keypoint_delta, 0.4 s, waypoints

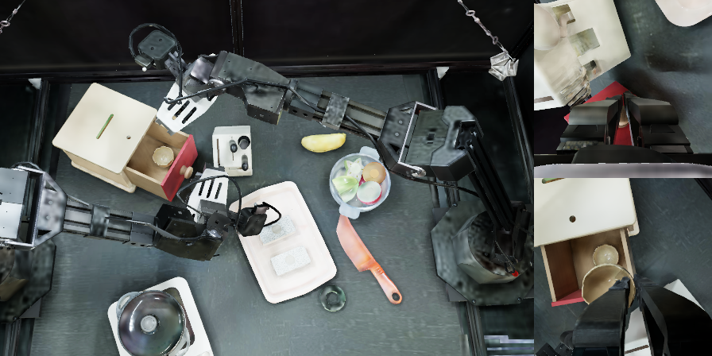R -151 823 450, -45 87 21, 56 10 82, 2. L -121 952 368, -13 65 75, -30 70 -65, 0. Camera 1007, 1 93 36, 100 -1 0

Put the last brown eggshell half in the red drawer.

R490502465497499486487498482 L501497498504499502503498502
